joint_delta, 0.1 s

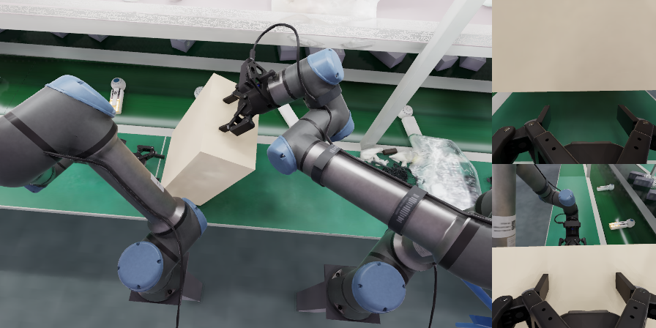R joints -41 -86 -111 -30 120 -30, 379 129 380, 0 77 -64, 100 0 0, 88. L joints -33 -120 -116 -105 59 169, 361 366 55, 0 -96 -28, -100 0 0, 88. Camera -91 40 1015, 46 2 -89, 8 -100 2

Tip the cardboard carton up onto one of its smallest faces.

R513489516489489509500 L518507504490518506500
